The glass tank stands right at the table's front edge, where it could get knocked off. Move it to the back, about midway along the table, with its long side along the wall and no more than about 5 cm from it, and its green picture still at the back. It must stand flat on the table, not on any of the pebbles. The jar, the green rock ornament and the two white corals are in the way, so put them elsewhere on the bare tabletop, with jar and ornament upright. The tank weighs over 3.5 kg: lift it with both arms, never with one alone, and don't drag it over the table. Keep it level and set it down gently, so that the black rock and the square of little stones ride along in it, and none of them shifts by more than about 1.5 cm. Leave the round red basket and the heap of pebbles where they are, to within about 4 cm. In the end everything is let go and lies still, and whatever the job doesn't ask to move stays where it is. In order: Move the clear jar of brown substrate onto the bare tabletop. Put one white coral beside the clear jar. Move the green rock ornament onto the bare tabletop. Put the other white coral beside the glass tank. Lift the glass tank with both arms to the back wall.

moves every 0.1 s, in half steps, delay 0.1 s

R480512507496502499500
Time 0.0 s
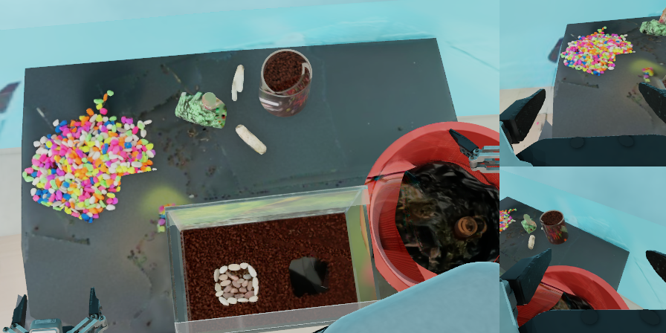C576 R583765338451557566580499561101e627730198 L428803274487556582599502514100e458711137

R461524512494502498500
R439526519494502498500e532510539
R434532519493502495500e539512548
R433530512493500497500
R436528515493502497500
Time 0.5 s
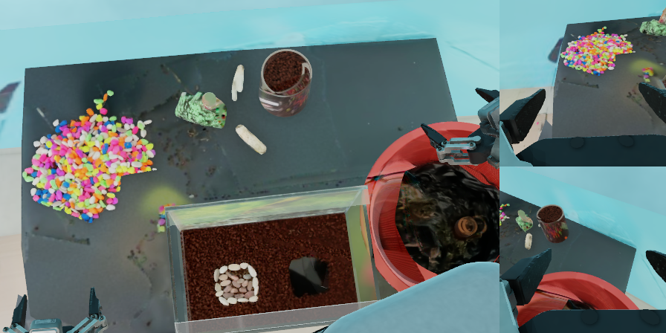C576 R571773342456563564582499557101e634732208 L428803274487556582599502514100e458711137

R434530519493502497500e593484597
R432534514493500497500
R437542512491500494500
R434542515491500494500e557494637
R436538515491500494500e537500633
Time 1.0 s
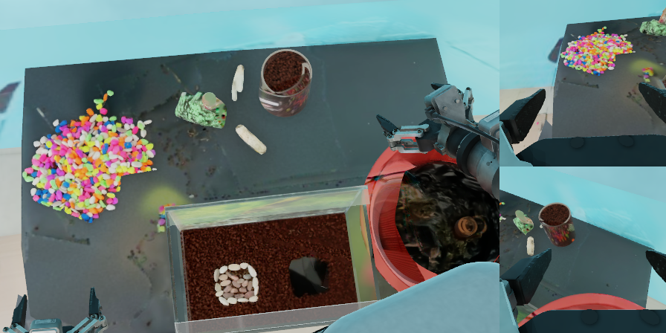C576 R556781347461569561584500554101e646733231 L428803274487556582599502514100e458711137

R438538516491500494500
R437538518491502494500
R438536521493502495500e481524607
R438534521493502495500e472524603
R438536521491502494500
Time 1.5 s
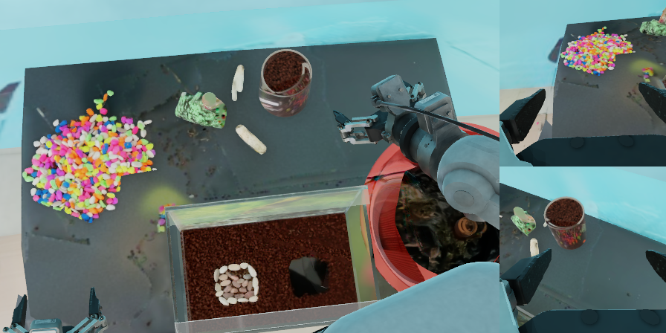C576 R542791351466575557586500551101e646737259 L428803274487556582599502514100e458711137

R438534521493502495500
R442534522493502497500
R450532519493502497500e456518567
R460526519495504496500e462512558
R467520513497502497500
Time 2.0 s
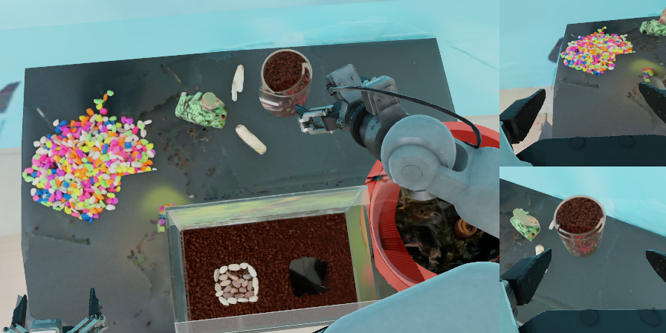C576 R529798356470579553587500549101e636744275 L428803274487556582599502514100e458711137

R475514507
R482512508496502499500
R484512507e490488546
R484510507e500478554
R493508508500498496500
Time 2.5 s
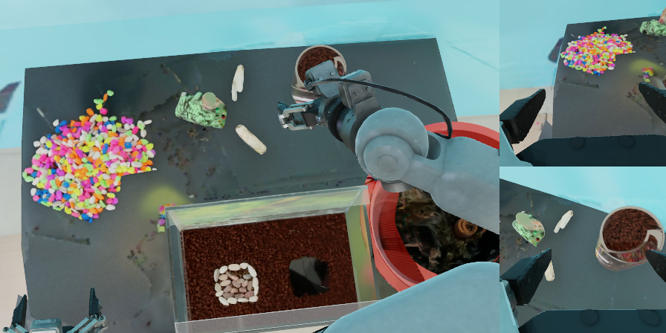C576 R524801358471581552588501548101e631744283 L428803274487556582599502514100e458711137

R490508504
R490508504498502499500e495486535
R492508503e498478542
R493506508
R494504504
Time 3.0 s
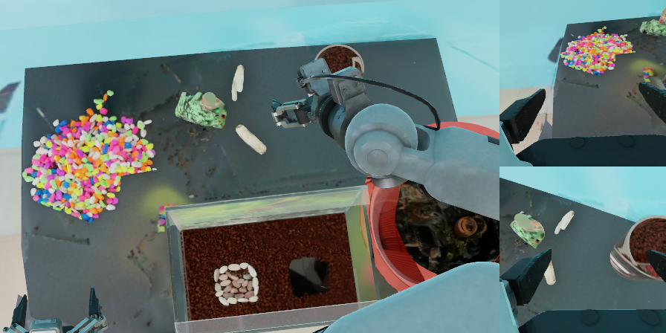C576 R521803358472581551588501547101e630741290 L428803274487556582599502514100e458711137

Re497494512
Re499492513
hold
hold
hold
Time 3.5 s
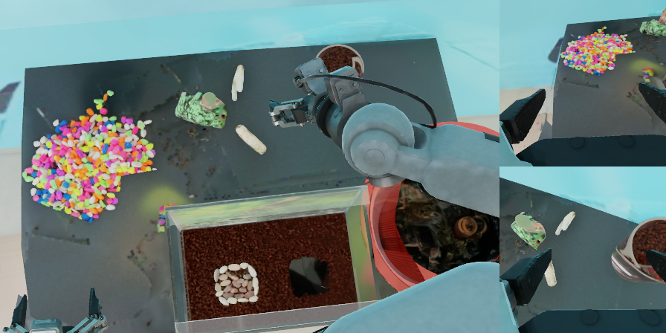C576 R521803359472581551588500547101e632739292 L428803274487556582599502514100e458711137

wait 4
R525500503499500497500
R549502507
R563498510e558442510
R558498506e555438513
R549496507
R534498501
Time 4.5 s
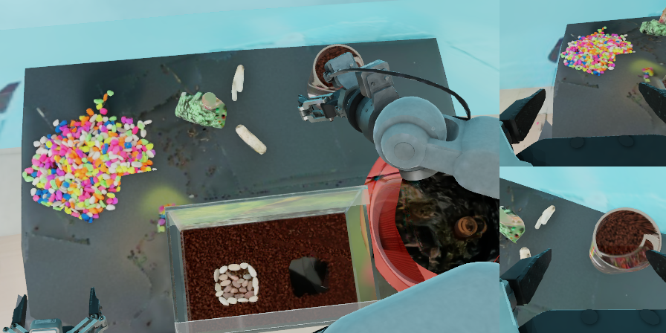C576 R535803361474582551588499547101e641729293 L428803274487556582599502514100e458711137

R524500499
R520500499e519468507
R517498500e517466511
R517498500
R510498497
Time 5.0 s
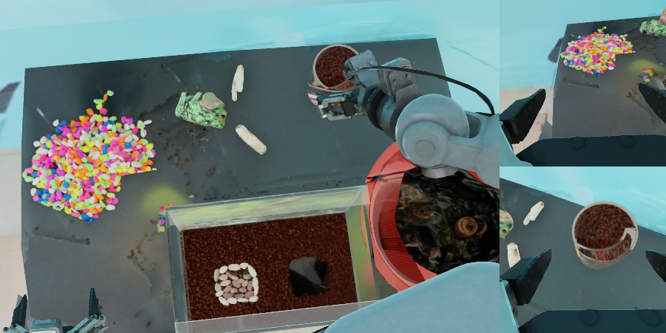C576 R541803362474582551588499547101e646722294 L428803274487556582599502514100e458711137

R510498497
R508500497
R509500499
R509498499e508480507
R504498500e504482510
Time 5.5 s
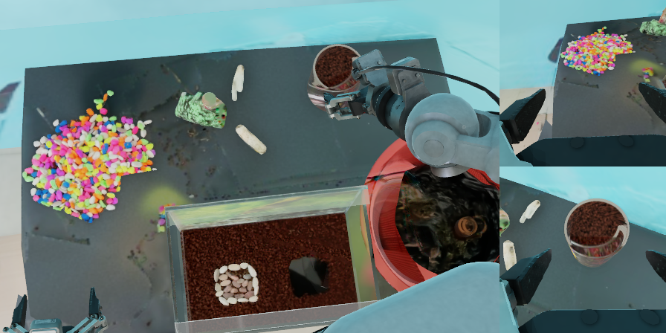C576 R544804362474582551588499547101e648720294 L428803274487556582599502514100e458711137

hold
R495498496
R497498497
R497498497
R495498496
R495500496
R496500499
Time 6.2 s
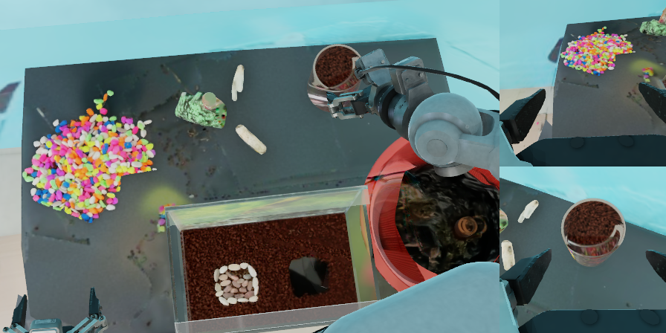C576 R544803362474582551588499547101e648718295 L428803274487556582599502514100e458711137

hold
hold
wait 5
R492518510
R486536520
R488546525
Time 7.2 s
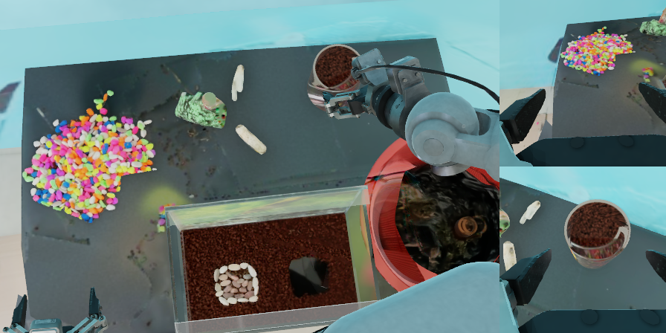C576 R541806363473582550588500548101e647720295 L428803274487556582599502514100e458711137

R492542525
R496534522
R498526516
R499520514
R496518511
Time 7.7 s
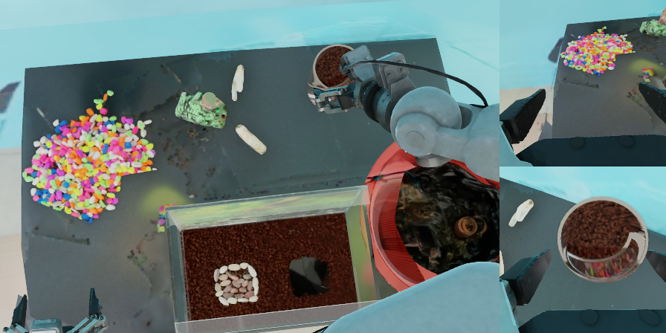C576 R539814368473582550588500547101e642725297 L428803274487556582599502514100e458711137

R498516510
R500514506e493498512
R500512506e495496513
R499512508
R499512508
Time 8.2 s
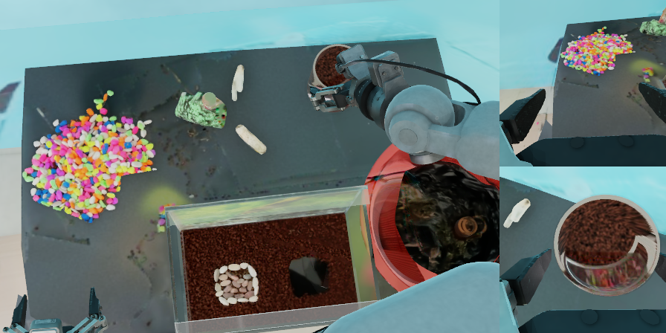C576 R538817370473582550588500547101e640726298 L428803274487556582599502514100e458711137

R500510506
R500504504
hold
hold
hold
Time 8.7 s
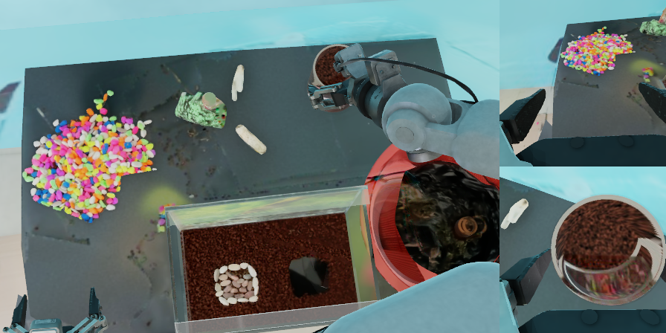C576 R538818370473582550588500547101e639726299 L428803274487556582599502514100e458711137

hold
R502502501500500500460
R502500501500500500460
R499500497500500500460
R497500497500500500460
R497482497500500500460
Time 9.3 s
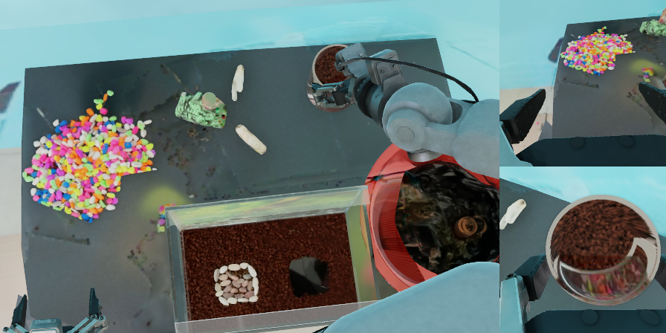C576 R538818371474582551588499547090e639726299 L428803274487556582599502514100e458711137

R497466497499500502460
R495442502
R493426512
R490444513
R490470509e503488510
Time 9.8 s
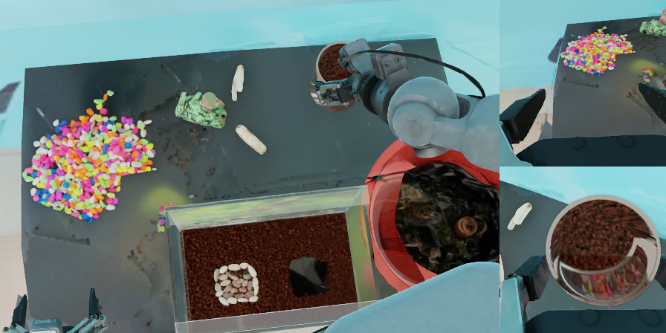C576 R539809370474583550588500547090e641723299 L428803274487556582599502514100e458711137

R494486504e499492508
R495486507
R493486508
R493488508
R493488506
R495488507
R494488509
R494488509
R495488507
R495488507
R495488507
R520486510502504501490
R543486515502508501490
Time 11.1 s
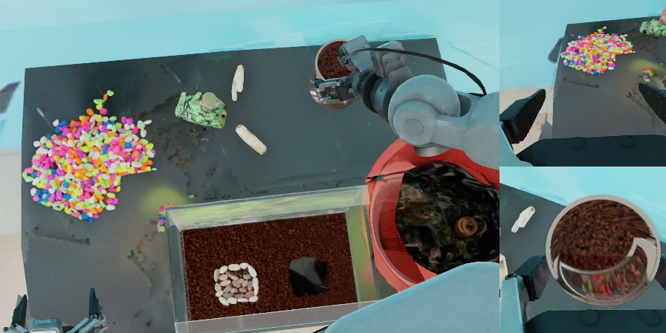C576 R540809370474583550589500546090e643720299 L428803274487556582599502514100e458711137

R566490518502510501490
R569492515502510501490
R570490513502510501490
R542490508501506503490
R542492508502506501490
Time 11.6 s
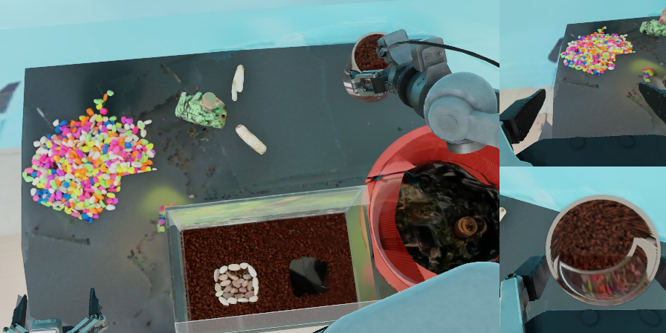C576 R557808373479583552592499539090e651712296 L428803274487556582599502514100e458711137

R554494511501508503490
R571496516502510501490
R551496514502508501490
R535510510500506500490
R527522509
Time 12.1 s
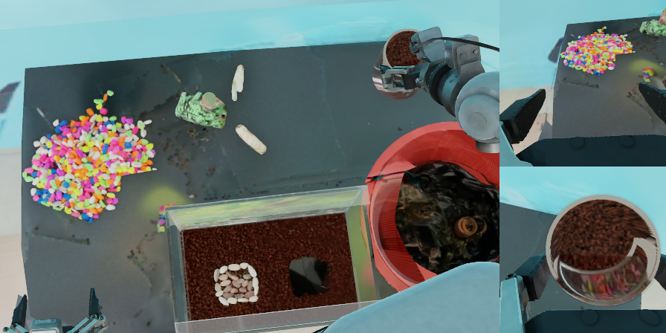C576 R568809374481582553594500534090e655706293 L428803274487556582599502514100e458711137

R532526511503504499490e503510488
R529520509503504499490e503510488
R512516507
R503512508
R500512506
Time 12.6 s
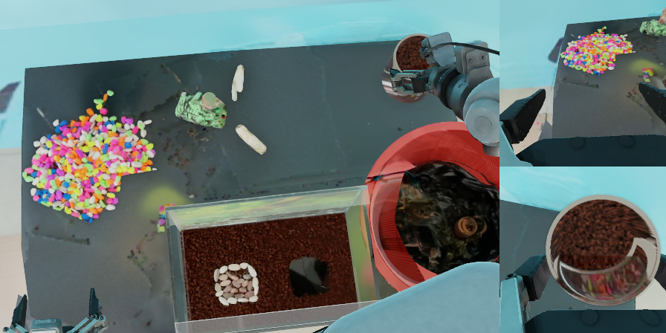C576 R573815375482582554595500532090e655708292 L428803274487556582599502514100e458711137

R500510504
R500510504
R500508506
R500510504
R500508504
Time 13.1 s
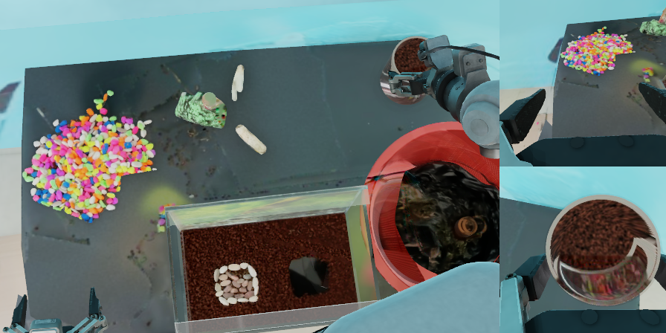C576 R573818375482582554595500532090e654710292 L428803274487556582599502514100e458711137

R500504504
R503504503
R504504501
R504504501
R504504501
R504504501
R504504501
R504504501
R504504501
R504504501
R504504501
R504504501
R504504501
R504504501500502500514
R504504501500502500511
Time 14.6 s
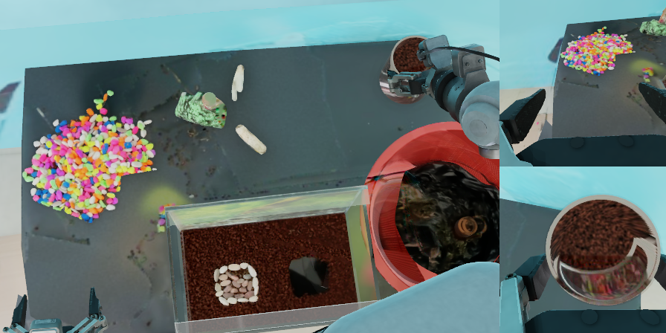C576 R573818376482582555595500532090e654710292 L428803274487556582599502514100e458711137

R504480500498502499510
R503458497
R497422501
R496404499
R468430487500492500500
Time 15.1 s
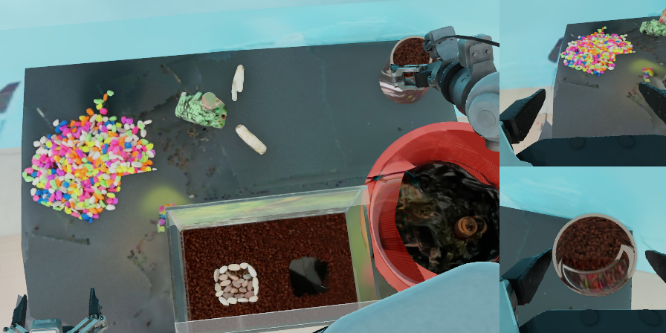C576 R574805376483582554595500530100e656706292 L428803274487556582599502514100e458711137

R439468474496486499500
R442492468494488498500
R445504471494490498500e481542503
R440518467493488497500e476552506
R432524464493486497500
